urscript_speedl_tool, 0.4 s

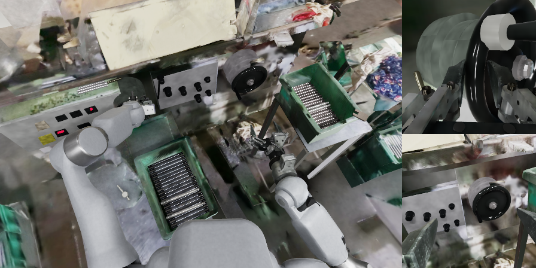R 233 917 505, -16 24 96, 99 0 17, 88. L -316 1112 730, -17 73 67, 8 68 -72, 26. Camera 1129, 0 89 45, 100 0 0

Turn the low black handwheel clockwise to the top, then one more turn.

speedl(in_tool([0.000, 0.000, 0.000, 0.00, 0.00, 0.00]), a=5) # right
rq_move(0) # right
speedl(in_tool([0.070, 0.027, 0.049, -0.02, -0.03, 0.60]), a=5) # left
rq_move(187) # left
